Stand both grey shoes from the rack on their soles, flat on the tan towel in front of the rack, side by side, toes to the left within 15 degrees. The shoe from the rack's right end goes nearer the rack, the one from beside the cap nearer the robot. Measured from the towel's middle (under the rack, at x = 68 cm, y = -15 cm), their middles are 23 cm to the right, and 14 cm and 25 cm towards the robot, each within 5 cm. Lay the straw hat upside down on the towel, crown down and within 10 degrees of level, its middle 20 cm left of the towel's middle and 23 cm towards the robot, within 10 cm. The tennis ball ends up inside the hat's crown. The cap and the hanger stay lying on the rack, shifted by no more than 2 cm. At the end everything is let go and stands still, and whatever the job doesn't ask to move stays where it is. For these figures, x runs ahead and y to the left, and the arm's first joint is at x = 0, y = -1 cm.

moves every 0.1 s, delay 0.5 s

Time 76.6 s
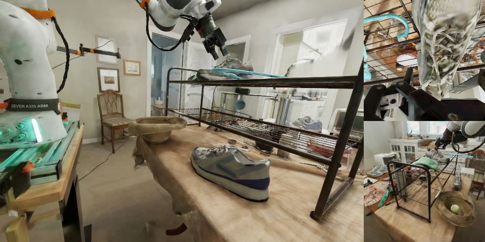C512 R545463424559580509482502598089e401383380

R510503500502500497500
R506499500502500497460
R504498499501500498460
R503498499501500498460
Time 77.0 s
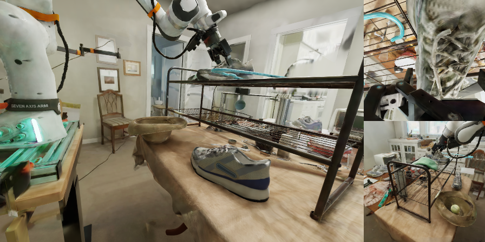C512 R552472426559580509483502598089e410386383

R503499499501500498460
R502500500501500498460
R502500500501500498460
R502500500501500498460
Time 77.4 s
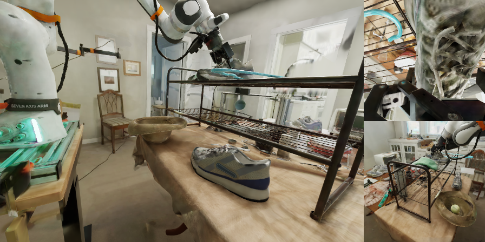C512 R554472426559580509483501599075e412387384

hold
hold
hold
hold
